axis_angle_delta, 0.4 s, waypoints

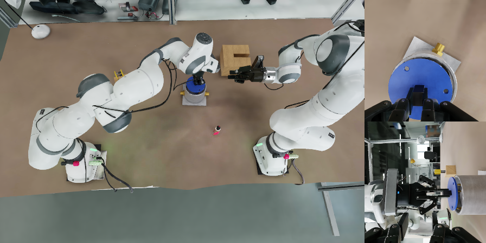R 368 -307 219, 4 100 0, 0 0 -100, 40. L 372 -122 150, 2 2 -100, -91 -42 -3, 17. Camera -260 -12 1160, 36 -2 -93, -4 -100 1

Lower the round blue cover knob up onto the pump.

right position: 0.0 0.1 0.0; gripper: 4.0
left position: -0.4 0.1 -0.3; rotation: -0.63 0.66 0.41 2.2; gripper: 0.0
